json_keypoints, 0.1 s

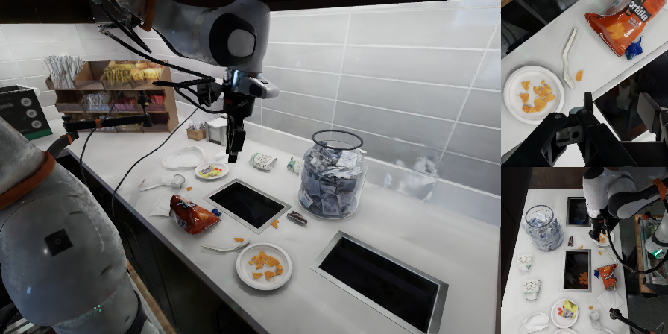R 384 110 277, -15 10 -98, 55 84 0, 49. Camera 16 -346 574, 60 62 -50, 72 -70 -1
{"arm": {"points": [402.8, 98.6, 394.8, 365.4, 81.2, 276.9, 403.1, 139.1, 276.7]}}

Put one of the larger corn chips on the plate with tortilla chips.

{"arm": {"points": [401.0, 144.4, 371.3, 364.0, 128.3, 253.0, 406.6, 183.8, 252.8]}}
